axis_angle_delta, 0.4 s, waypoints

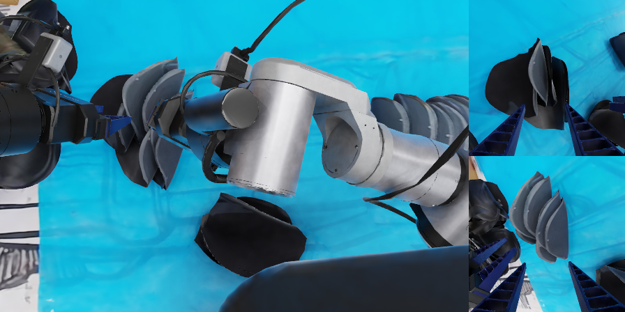R 376 93 165, 36 37 -85, -38 -78 -50, 64. L 432 191 141, 33 -58 -75, -51 -78 38, 59. Camera 139 35 849, 28 -3 -96, -10 -99 0

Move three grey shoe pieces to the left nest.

right position: 0.1 -0.1 0.0; rotation: -0.59 -0.72 0.37 0.4
left position: 1.8 -0.3 -0.6; rotation: -0.09 0.65 0.76 7.7; gripper: 6.0
